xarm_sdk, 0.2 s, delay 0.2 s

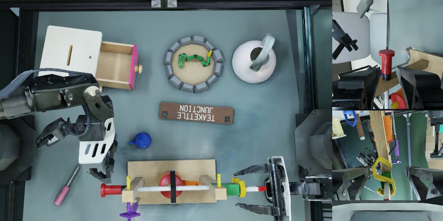R -101 -178 158, -1 100 0, -99 -1 15, 61. L -63 123 203, -77 -1 -64, 64 2 -77, 23. Camera 2 -8 858, 12 0 -99, -1 -100 0
right.set_servo_cartesian([-101.0, -177.7, 157.7, 89.5, 81.2, -179.9])
right.set_gripper_position(832)
left.set_servo_cartesian([-62.8, 122.8, 202.6, -129.8, -0.5, 91.0])
left.set_gripper_position(319)

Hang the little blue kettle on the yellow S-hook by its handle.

right.set_servo_cartesian([-94.0, -206.0, 155.8, 99.5, 79.3, -170.0])
right.set_gripper_position(850)
left.set_servo_cartesian([-62.8, 122.7, 202.6, -129.8, -0.5, 91.1])
left.set_gripper_position(330)
